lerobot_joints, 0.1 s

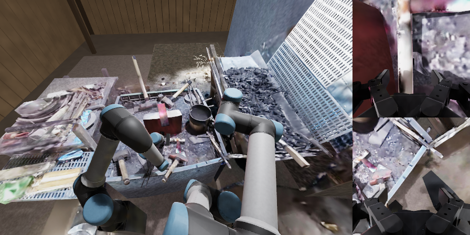R joints -204 -117 117 -89 -89 18, 326 -296 455, -2 1 -100, -67 -74 0, 85. L joints -224 -46 126 -194 -76 54, 537 51 77, 47 -11 -88, -88 6 -47, 70. Camera -112 -69 1118, 66 1 -75, -2 -100 -2
{"right_j1.pos": -204.1, "right_j2.pos": -116.7, "right_j3.pos": 117.0, "right_j4.pos": -89.2, "right_j5.pos": -89.5, "right_j6.pos": 17.6, "right_grip.pos": 100, "left_j1.pos": -224.2, "left_j2.pos": -46.5, "left_j3.pos": 125.6, "left_j4.pos": -194.0, "left_j5.pos": -75.7, "left_j6.pos": 54.1, "left_grip.pos": 82}

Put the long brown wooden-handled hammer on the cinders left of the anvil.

{"right_j1.pos": -204.1, "right_j2.pos": -116.7, "right_j3.pos": 117.0, "right_j4.pos": -89.2, "right_j5.pos": -89.5, "right_j6.pos": 17.6, "right_grip.pos": 100, "left_j1.pos": -225.2, "left_j2.pos": -45.7, "left_j3.pos": 122.0, "left_j4.pos": -188.7, "left_j5.pos": -74.7, "left_j6.pos": 52.3, "left_grip.pos": 71}
